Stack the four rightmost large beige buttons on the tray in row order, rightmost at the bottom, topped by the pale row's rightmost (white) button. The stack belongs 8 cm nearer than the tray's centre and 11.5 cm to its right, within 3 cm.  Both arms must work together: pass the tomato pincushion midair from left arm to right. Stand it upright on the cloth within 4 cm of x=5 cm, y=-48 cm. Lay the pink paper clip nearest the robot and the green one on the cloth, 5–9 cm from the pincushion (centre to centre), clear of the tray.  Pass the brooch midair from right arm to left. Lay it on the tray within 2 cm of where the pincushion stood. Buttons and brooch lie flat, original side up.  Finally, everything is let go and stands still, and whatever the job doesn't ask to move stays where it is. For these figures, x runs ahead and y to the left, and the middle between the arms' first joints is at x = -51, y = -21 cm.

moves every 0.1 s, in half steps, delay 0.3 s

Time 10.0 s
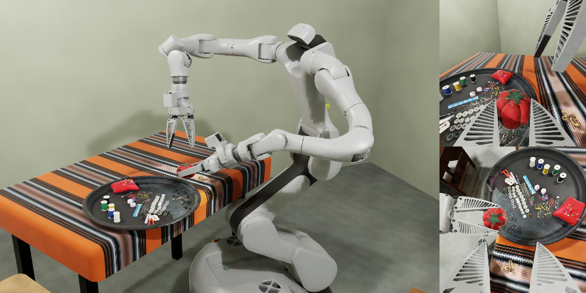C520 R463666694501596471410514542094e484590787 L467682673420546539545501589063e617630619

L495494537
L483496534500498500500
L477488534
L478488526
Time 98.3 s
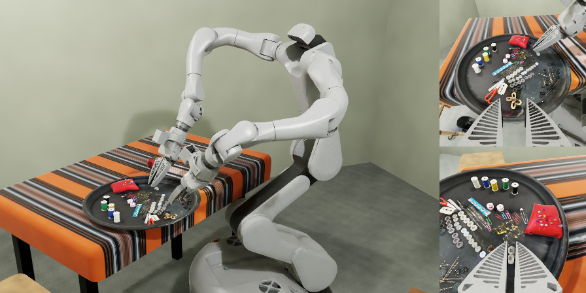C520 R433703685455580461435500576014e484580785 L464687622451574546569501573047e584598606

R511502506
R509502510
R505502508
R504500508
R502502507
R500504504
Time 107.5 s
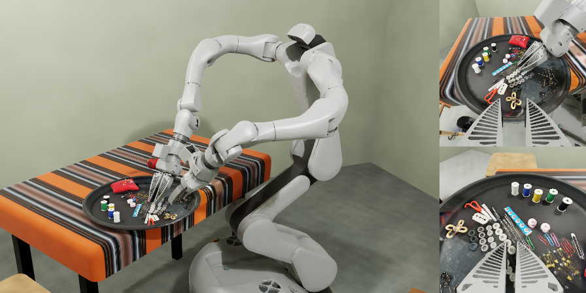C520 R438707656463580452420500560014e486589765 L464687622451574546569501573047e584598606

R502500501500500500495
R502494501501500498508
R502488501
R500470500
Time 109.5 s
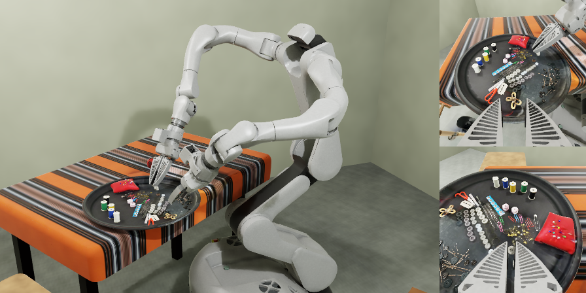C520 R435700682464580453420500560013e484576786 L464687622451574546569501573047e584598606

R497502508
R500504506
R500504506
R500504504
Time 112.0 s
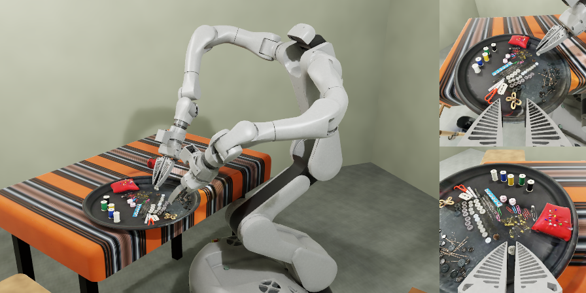C520 R437704687464580452420501560013e485577790 L464687622451574546569501573047e584598606

R496500500
R496500500501500503514
R496498500501500503509
R497500501499502502505
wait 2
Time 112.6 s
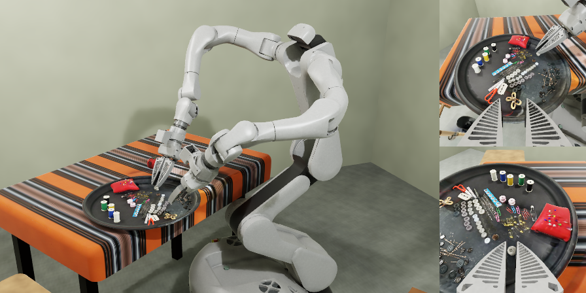C520 R437704687464580452420500560023e485577790 L464687622451574546569501573047e584598606

hold
hold
hold
hold
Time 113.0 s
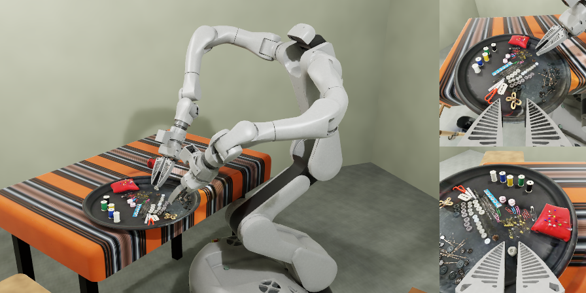C520 R437704687463580452421500561023e485577790 L464687622451574546569501573047e584598606

hold
R500492500
R500486500
R501480492500502500495
R506480485500506500495
R521484461501516498495
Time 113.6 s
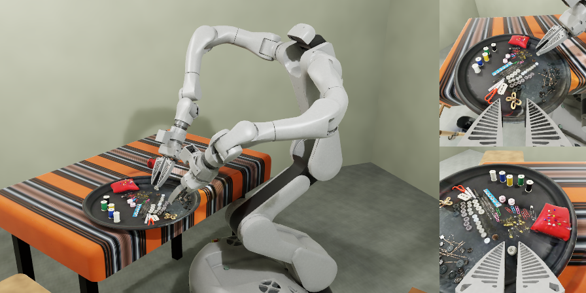C520 R437703687463580452421500561023e485577790 L464687622451574546569501573047e584598606

R530492447501520498495
R534500449498516499495
R532508461498514499500
R525506467499512497500
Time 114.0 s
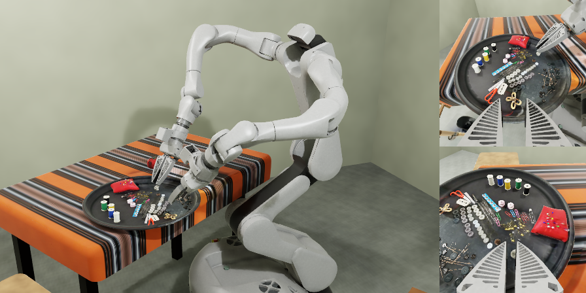C520 R439700682458580457427499568014e484577786 L464687622451574546569501573047e584598606

R524506470501508498500
R513502475500508500500
R510500478498506499500
R507504488
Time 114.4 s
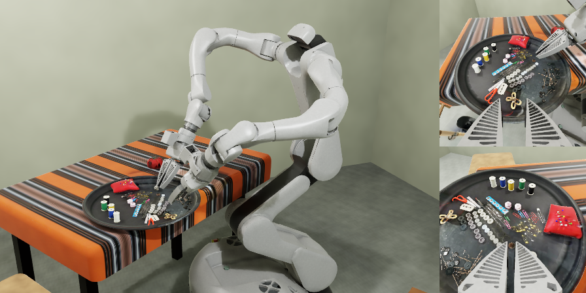C520 R443702677455580460433499574013e484580780 L464687622451574546569501573047e584598606

R503508492
R500508494
R500508494
R500508494500502500500
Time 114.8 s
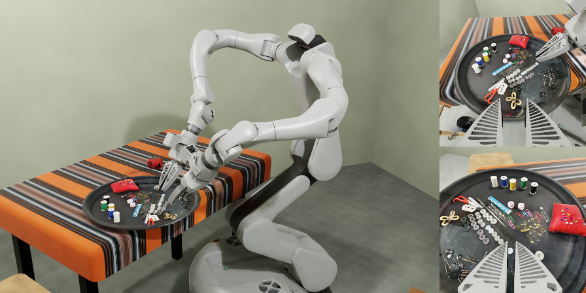C520 R445703675454580461434499575013e484582777 L464687622451574546569501573047e584598606

R500508494
R500502494
R500498496
R498496495
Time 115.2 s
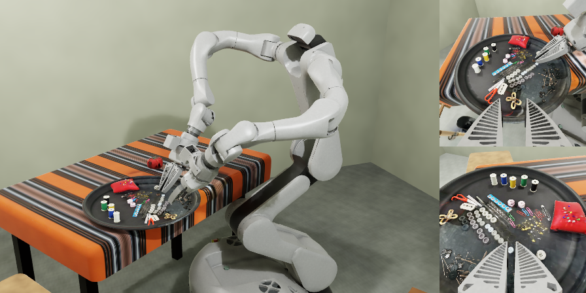C520 R445705674454580461435499576013e484584776 L464687622451574546569501573047e584598606

R498496495
R500496496
R500498496
R500498496
R500496496
R500496496
R500496496
R500496496
R500496496
R500496496
R500502494
R500506496
R501508496
R503508499
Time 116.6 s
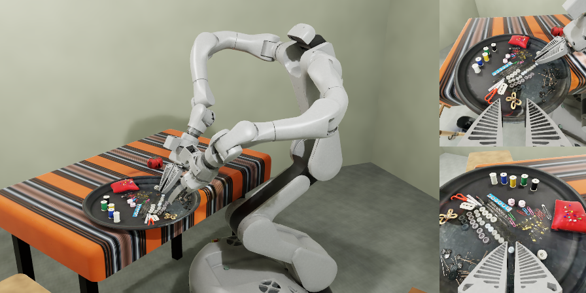C520 R445705674454580461435499576013e484584776 L464687622451574546569501573047e584598606

R503508499
R503508499
R503508499
R502506501
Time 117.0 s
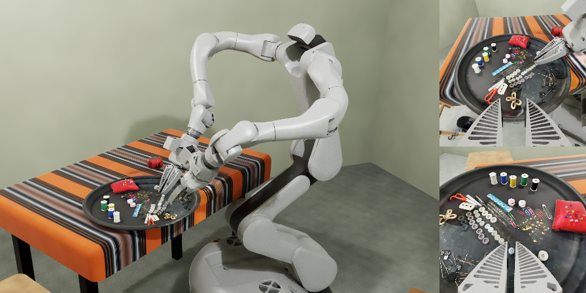C520 R445706674454580462435499576013e484585775 L464687622451574546569501573047e584598606

R500506500
R500506500
R502506501
R502504501
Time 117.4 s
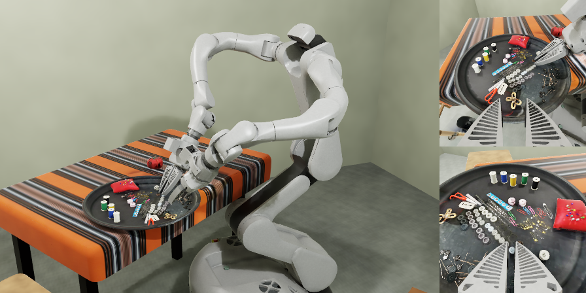C520 R445707673454580462436500576013e484586775 L464687622451574546569501573047e584598606

hold
R502504501
R502504501
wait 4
R499502502
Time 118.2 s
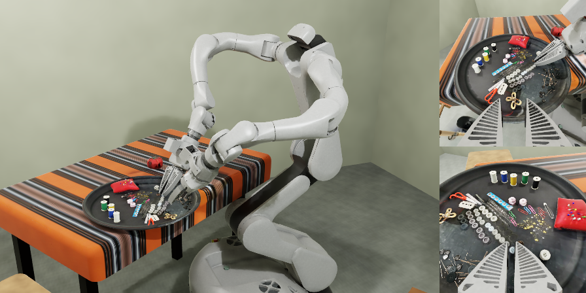C520 R445707673454580461435500576013e484586775 L464687622451574546569501573047e584598606

R500502500500500500495
R500502500500500500495
R500502500500500500495
R500502500501500498495
R501502503501500498495
R503502503500500500495
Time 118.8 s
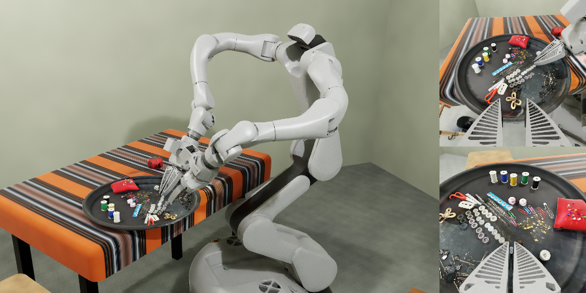C520 R445708673454580461435500576006e484586775 L464687622451574546569501573047e584598606

R503496503500502500508
R503490503
R501476503
R500462500
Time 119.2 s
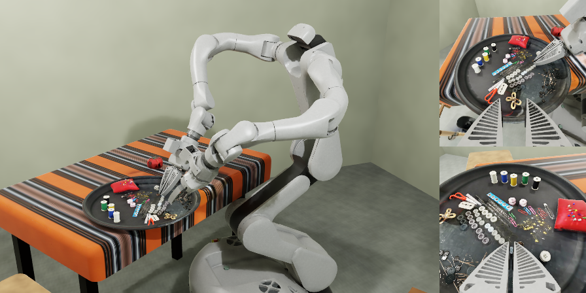C520 R445708673454580461435500576006e484586775 L464687622451574546569501573047e584598606

R495456502
R490456509
R478470524
R471484532
